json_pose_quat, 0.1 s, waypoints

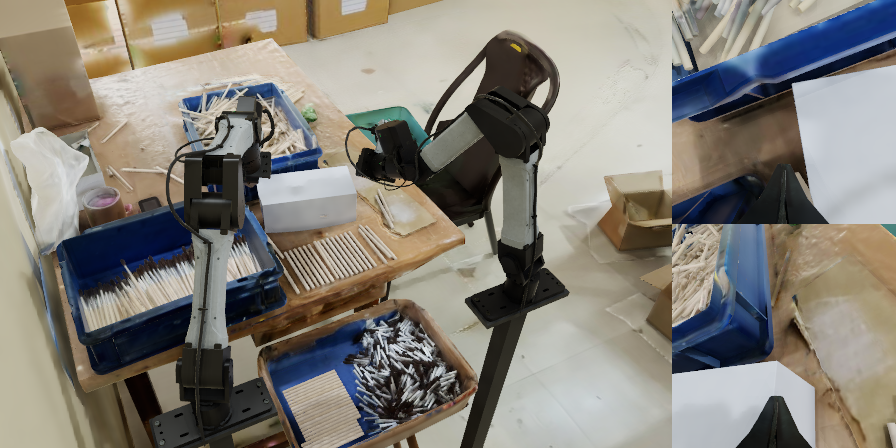R 455 -183 120, 85 18 -50, -9 -88 -47, 0. L 510 80 117, 40 -11 -91, -38 -92 -5, 0. Camera -587 363 981, 68 -31 -67, -42 -91 0
{"right": {"position": [0.455, -0.183, 0.120], "rotation": [0.190, -0.851, 0.157, -0.464], "gripper": 0.000}, "left": {"position": [0.510, 0.080, 0.117], "rotation": [0.016, 0.957, -0.196, 0.212], "gripper": 0.000}}

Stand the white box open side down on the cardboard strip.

{"right": {"position": [0.453, -0.182, 0.100], "rotation": [0.182, -0.861, 0.158, -0.447]}, "left": {"position": [0.508, 0.079, 0.101], "rotation": [0.018, 0.959, -0.191, 0.210]}}
